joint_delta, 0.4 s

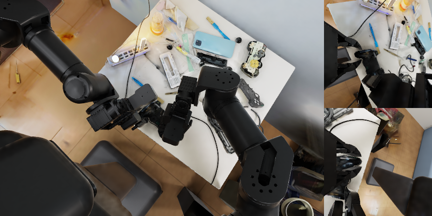R joints -92 -22 115 -81 -11 -56 81, 296 -88 48, -44 -15 -88, -33 94 1, 37. L joints -80 44 -103 -138 135 11 79, 293 40 53, 30 -12 -94, -36 -93 1, 37. Camera 229 -108 865, 16 13 -98, 62 -78 0

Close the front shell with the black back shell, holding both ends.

R510502499507512501494488 L485494470502490483485489
